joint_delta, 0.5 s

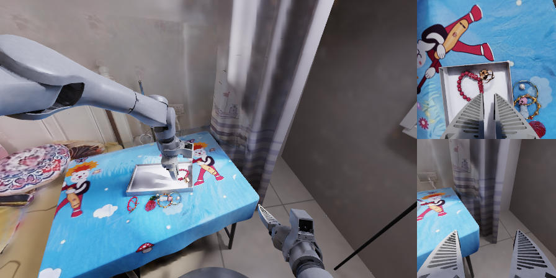R joints -107 3 -8 -145 -3 -26 -11, 391 -227 105, 88 -12 -47, -13 -99 0, 119. L joints -53 24 137 -79 -52 31 -39, 591 177 62, 11 -1 -99, -99 2 -11, 22. Base. Camera 49 27 670, 81 0 -59, 0 -100 0

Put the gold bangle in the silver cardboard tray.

R500500500500500500500499 L508598371321269780701501 B500500500
